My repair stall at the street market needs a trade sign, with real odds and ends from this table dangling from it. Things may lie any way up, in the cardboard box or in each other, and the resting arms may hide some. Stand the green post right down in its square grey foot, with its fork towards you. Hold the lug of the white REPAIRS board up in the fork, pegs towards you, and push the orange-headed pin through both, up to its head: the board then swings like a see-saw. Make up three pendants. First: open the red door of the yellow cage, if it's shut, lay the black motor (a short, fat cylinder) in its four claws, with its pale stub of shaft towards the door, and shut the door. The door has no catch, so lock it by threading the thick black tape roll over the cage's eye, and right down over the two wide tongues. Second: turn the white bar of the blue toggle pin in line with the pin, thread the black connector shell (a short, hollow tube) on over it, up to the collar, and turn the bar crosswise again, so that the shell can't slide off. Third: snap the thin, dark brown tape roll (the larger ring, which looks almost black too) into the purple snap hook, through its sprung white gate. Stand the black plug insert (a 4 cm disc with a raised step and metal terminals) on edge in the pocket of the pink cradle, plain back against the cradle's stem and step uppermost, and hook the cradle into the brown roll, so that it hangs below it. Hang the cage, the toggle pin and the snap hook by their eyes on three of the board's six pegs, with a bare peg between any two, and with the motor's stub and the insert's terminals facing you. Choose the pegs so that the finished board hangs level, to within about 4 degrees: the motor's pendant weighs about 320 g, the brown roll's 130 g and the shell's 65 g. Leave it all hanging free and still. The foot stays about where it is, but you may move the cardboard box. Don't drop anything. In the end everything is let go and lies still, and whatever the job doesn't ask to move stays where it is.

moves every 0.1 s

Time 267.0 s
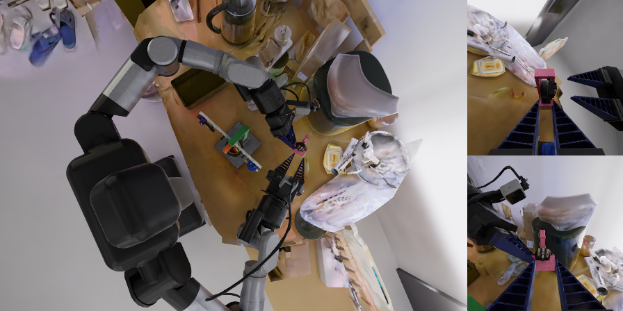C586 R555749267547519586588498452031e505733143 L553758275554544428461437433019e453716336

R496496494 L490519517502500503490
R498497498 L487524524503500502490
R500498500 L489521521503500502490
L487519520502500500490
L484521523503500498490
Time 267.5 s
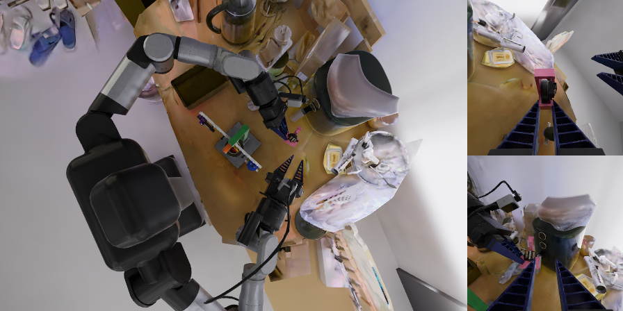C586 R554748266547519586588498452031e504732141 L548767285554547430461440430019e448719340

L481525527503500499490
L488515515
L486514515502501497490
L481516520503501494490
L477522526503500494490
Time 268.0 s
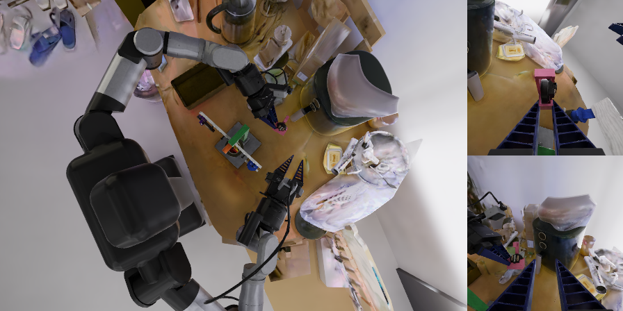C586 R554748266547519586588498453031e504732141 L540776296556546432456447428019e439723345

L485514515502500497490
L484512514502500496490
L479513518503502493490
L473520524504501494490
L482513514502500497490
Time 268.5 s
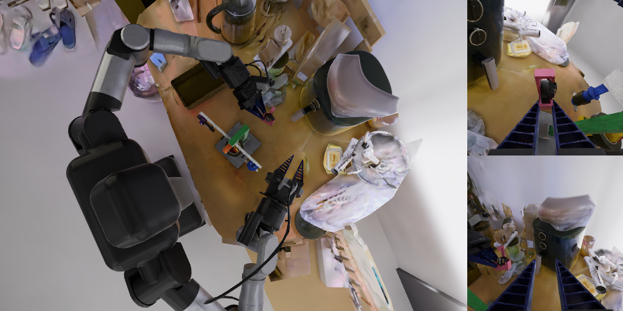C586 R554748266547518586588498453031e504732141 L531782305560544433450456426019e428727349

L482512513503500497490
L477513517504501495490
L472518522505501495490
L481512513503501497490
L480511511503501498490
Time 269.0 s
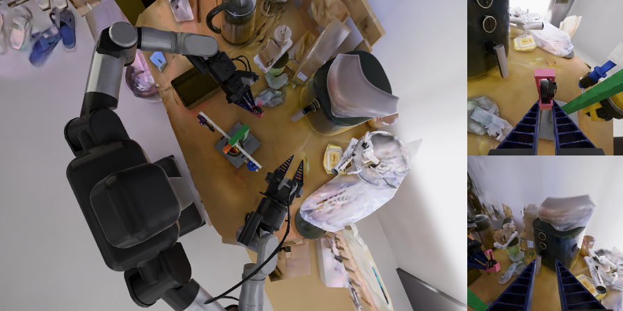C586 R554748266547518586588498453031e504732141 L521788313563544436445465424019e418729351

L475513514504501497490
L470518518505501497490
L480511511503501498490
L479511509503501499490
L473513510505502498490
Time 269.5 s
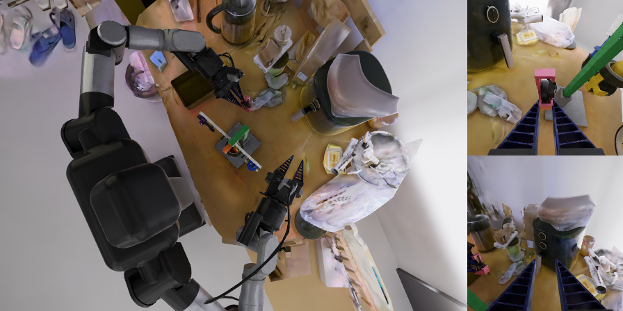C586 R554748266547518586588498453031e504732141 L510794320564545438442475422019e409729352

L466518514506501498490
L478511508504501499490
L478512503504501500490
L472514501506502498490
L464519502507502498490
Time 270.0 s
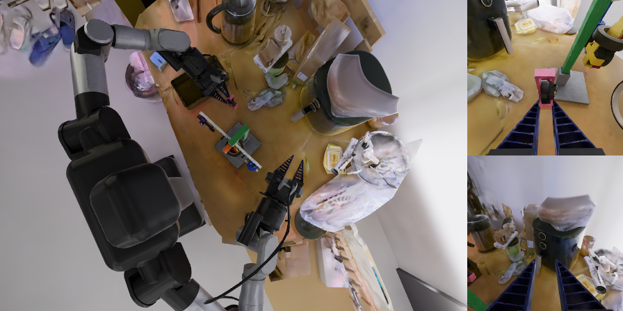C586 R554748266547518586588498453032e504732141 L496801324565549441439486422019e399727352

L467517493507503499490
L469516485507503499490
L472514481506504499490
L481510488503502500490
L487506489502502500490
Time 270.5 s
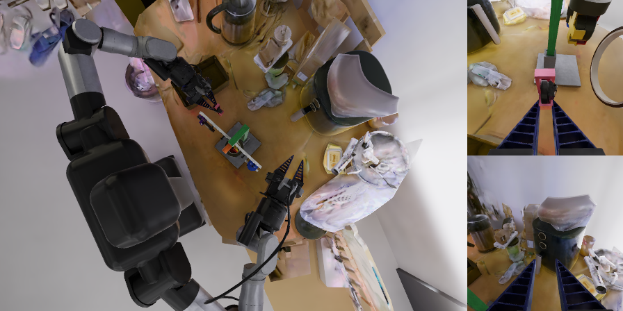C586 R554748266547518586588498453032e504732141 L484807318563553444436496424019e390725351

L488506487503502500490
L488506485503502500490
L489506488502502500490
L491505491502501500490
L492504493
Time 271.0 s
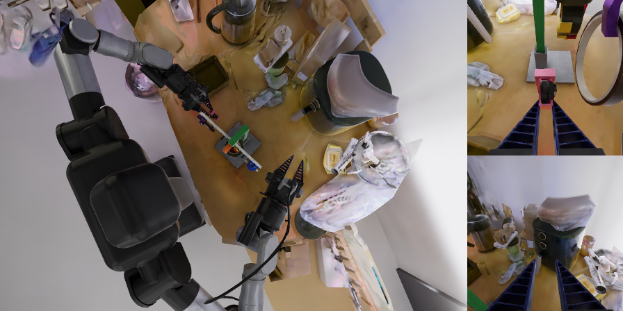C586 R554748266547518586588498453032e504732141 L480809313563555445434500425019e388724350

L495502495
L496502496501501501490
L496502495
L495503493501502500490
L494503494
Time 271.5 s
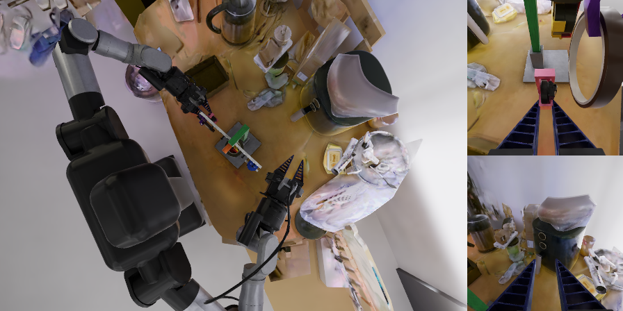C586 R554748266547518586588498453032e504732141 L479810311562556445433501426019e387723350

L495503495
L497502496
L497502498
L497502499
L498501499
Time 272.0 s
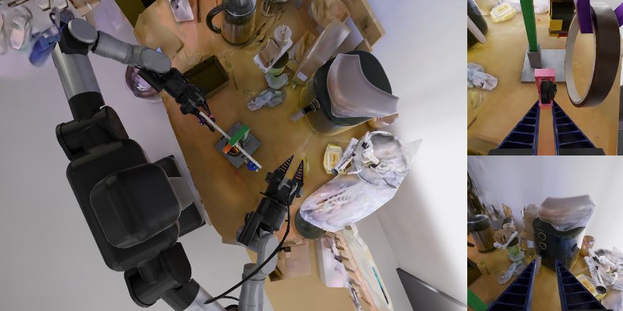C586 R554748266547518586588498453032e504732141 L478810310562556445433501426019e387723350

L498501499
L498501499
L498501499
L498501499
L498501499
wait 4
L500501497501501500490
L499502495501502500490
L498502493501502500490
L496503491501502500490
L495502491
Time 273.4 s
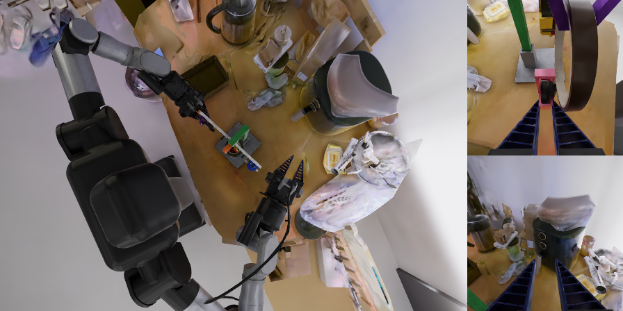C586 R554748266547518586588498453032e504732141 L476812307560557444430502428019e387723350

L494501493
L493500493
L494500494
L495500495
L497501497
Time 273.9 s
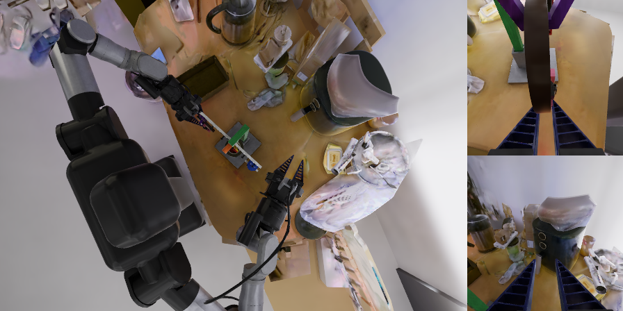C586 R554748266547518586588498453032e504732141 L473812303560557443430502429019e386723350

L499503500
L501506501
L501508501
L501508500
L501509501
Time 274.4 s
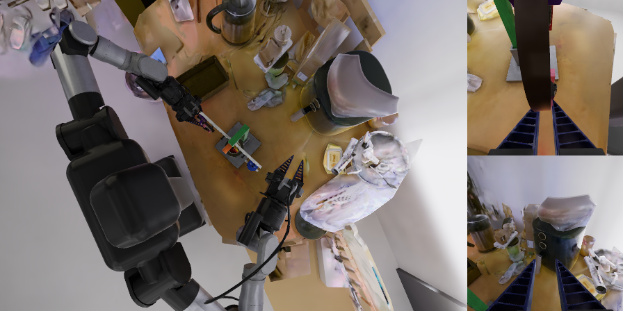C586 R554748266547518586588498453032e504732141 L473815303560557444430502428019e386725349

L502509501
L503511501
L503512500
L503513499
L503512499
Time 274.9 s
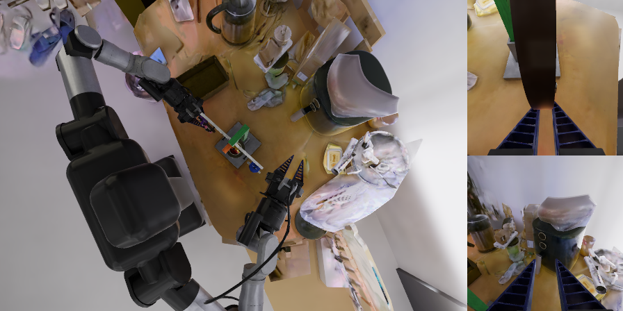C586 R554748266547518586588498453032e504732141 L474821303560557444430502428019e387730349

L502508499
L502507500
L503507499
L502507499
L502506499
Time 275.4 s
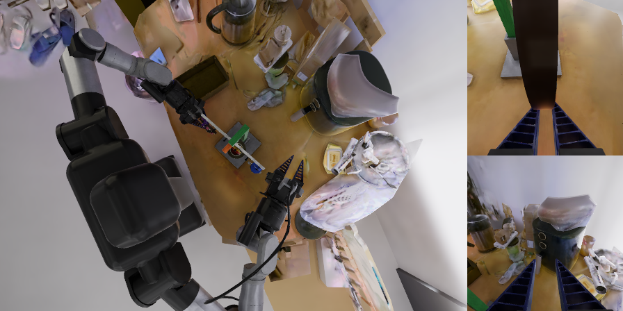C586 R554748266547518586588498453032e504732141 L475824302560557444430502428019e388734348

L501504500
L502504500
L502506500
L502504500
hold
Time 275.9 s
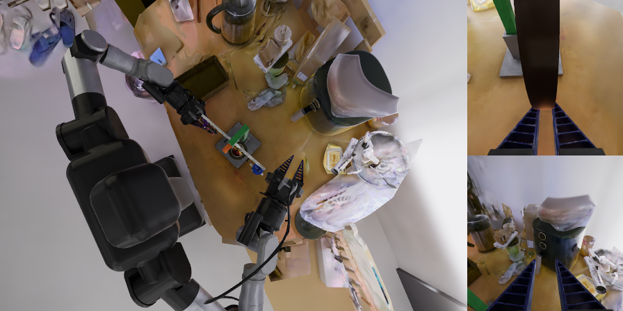C586 R554748266547518586588498453032e504732141 L476826302560557444430502428019e389736348

hold
hold
hold
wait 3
L500500500500500500520
L500500500500500500520
